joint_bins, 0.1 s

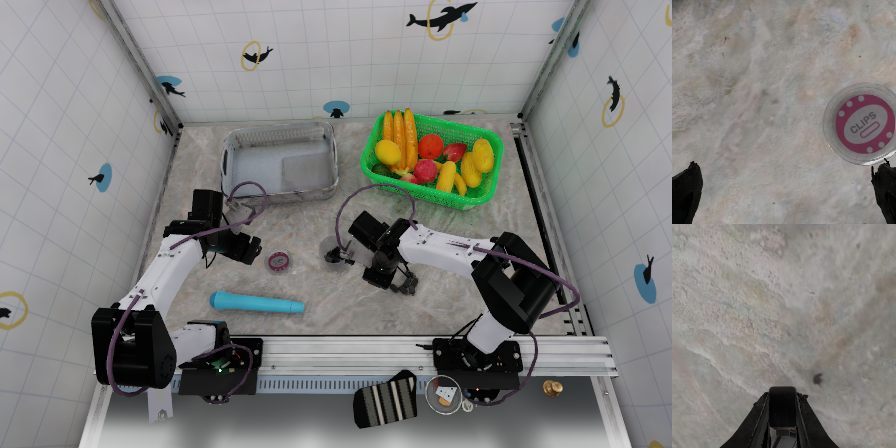R joints 51 92 54 -43 -3 -17, 188 -76 45, 6 15 -99, 91 -41 0, 13. L joints -4 68 43 -43 9 19, 255 264 98, 37 -17 -91, -41 -91 0, 92. Camera -176 -29 971, 48 5 -87, 2 -100 -5

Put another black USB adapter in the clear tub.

130 148 160 114 130 135 0 128 128 128 128 128 128 255
